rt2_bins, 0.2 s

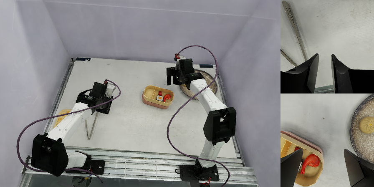R 491 -172 167, 69 17 -70, 21 -98 -2, 80. L 291 224 121, 48 -13 -87, -26 -96 0, 25. Camera -123 32 950, 54 0 -84, 5 -100 3

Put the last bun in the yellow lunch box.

0 141 109 124 127 127 145 6 128 128 128 128 128 128 176
